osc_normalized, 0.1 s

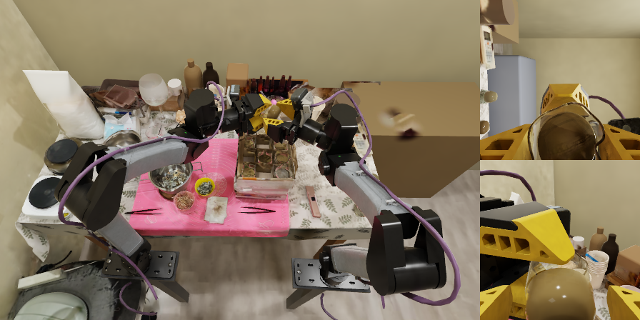R 337 -88 298, 54 84 -2, 84 -54 -2, 62. L 347 -67 298, 39 -92 -2, 1 -1 100, 42. Camera -171 -28 840, 55 3 -84, 5 -100 0

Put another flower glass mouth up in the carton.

[-0.028, -0.045, -0.010, -0.002, 0.002, 0.004, -0.33, 0.021, 0.035, -0.004, 0.021, -0.018, 0.000, 1.00]
